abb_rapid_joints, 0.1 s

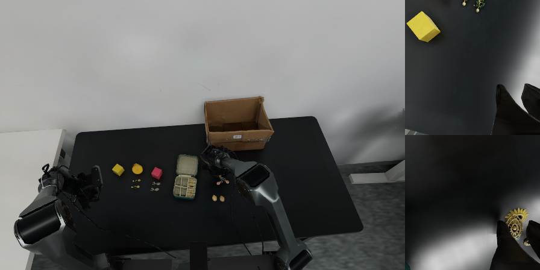R joints 32 135 -91 -18 57 61, 380 -123 19, 4 -26 -96, -32 -92 24, 27. L joints 31 100 -53 -17 52 110, 270 389 117, 7 -20 -98, -94 -34 1, 22. Camera -80 -5 1050, 55 -4 -83, -5 -100 1
T_ROB_R: MoveAbsJ [32.0,135.3,-91.2,-17.9,56.8,60.8], vmax, fine, tool0;
T_ROB_R: g_MoveTo 26.8;
T_ROB_L: MoveAbsJ [30.9,100.0,-53.3,-17.5,52.0,110.3], vmax, fine, tool0;
T_ROB_L: g_MoveTo 22.2;

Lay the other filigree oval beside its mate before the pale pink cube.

T_ROB_R: MoveAbsJ [32.0,135.6,-91.2,-17.7,56.9,60.7], vmax, fine, tool0;
T_ROB_R: g_MoveTo 20.0;
T_ROB_L: g_MoveTo 21.5;
